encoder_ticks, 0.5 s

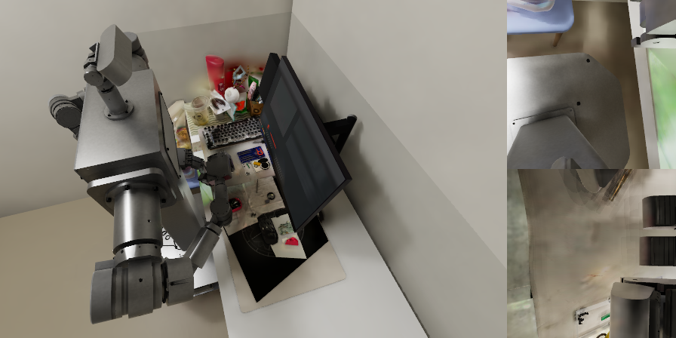R joints -111 111 -142 90 60 -36 71, 218 113 32, 15 20 -97, -56 -79 -25, 31, tips -62 -70 134, -65 -108 131, -41 -124 129, -6 -90 64. L joints 0 -117 -77 95 -146 -70 8, 65 136 25, -7 -25 -97, 95 28 -14, 99, tips -59 60 142, -82 170 130, -61 198 127, -11 105 32. Camera 181 -537 973, 16 55 -82, 96 -28 0
781,3307,435,3074,2726,1641,2854,31,-62,-70,134,-65,-108,131,-41,-124,129,-6,-90,64,2048,717,1177,3130,392,1255,2139,99,-59,60,142,-82,170,130,-61,198,127,-11,105,32

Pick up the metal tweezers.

780,3308,438,3065,2735,1643,2842,32,-62,-70,134,-65,-108,131,-41,-123,129,-6,-90,64,2048,717,1177,3130,392,1255,2139,99,-59,61,142,-81,169,130,-61,198,127,-11,105,32
